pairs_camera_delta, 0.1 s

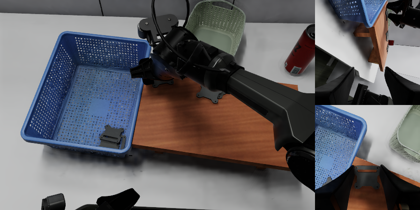R 7 -78 681, -12 3 99, 97 -22 12, 49. L -53 176 524, 63 -35 69, 30 -71 -64, 58. Camera 691, 0 -48 -88

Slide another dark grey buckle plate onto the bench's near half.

R: position x=+0 y=+3 z=+4 rotation rx=-0.5 ry=+0.4 rz=-0.3 grip=-3 | L: position x=+0 y=+0 z=+0 rotation rx=+0.0 ry=+0.0 rz=+0.0 grip=+1
